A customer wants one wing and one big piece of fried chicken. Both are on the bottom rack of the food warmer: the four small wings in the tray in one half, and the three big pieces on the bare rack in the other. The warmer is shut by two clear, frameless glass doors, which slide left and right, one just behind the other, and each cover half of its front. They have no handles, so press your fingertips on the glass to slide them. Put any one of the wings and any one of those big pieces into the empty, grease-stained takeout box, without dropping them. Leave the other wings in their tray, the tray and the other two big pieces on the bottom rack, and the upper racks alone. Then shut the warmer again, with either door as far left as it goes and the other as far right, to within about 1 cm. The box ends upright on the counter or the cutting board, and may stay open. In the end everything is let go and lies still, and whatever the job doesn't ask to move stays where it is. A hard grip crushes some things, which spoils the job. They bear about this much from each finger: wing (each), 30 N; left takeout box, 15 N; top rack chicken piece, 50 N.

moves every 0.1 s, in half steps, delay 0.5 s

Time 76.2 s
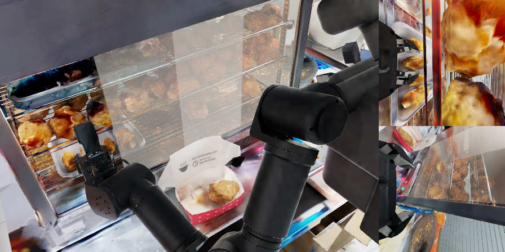C538 R585649478422534553556500583106e708610472 L422662431455537581588500548053e515650339

L501502498500500500486
L501502498500500500486
L502488497500500500486
L502474494500500500493
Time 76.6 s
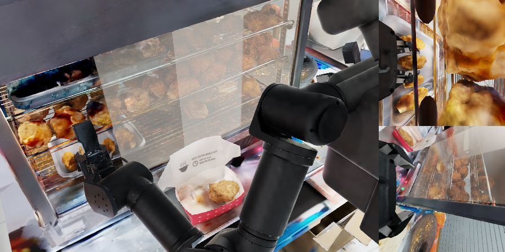C538 R585649478422534553556500583106e708610472 L421662433456537582588500548044e514650341

L505454489500500500493
L507442486502500501493
L518452466
L529468450
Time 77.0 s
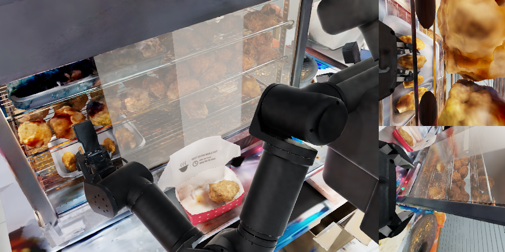C538 R585649478422534553556500583106e708610472 L421662433456537582588500548041e513650340

L539486432
L543488425
L533494438
L521496459e533504484
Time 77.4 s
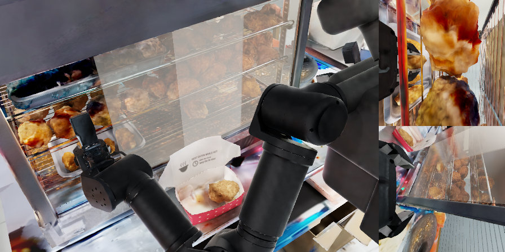C538 R585649478422534553556500583106e708610472 L423653429456536582588500548041e515649337

L511498481e516506498
L503498495
hold
hold
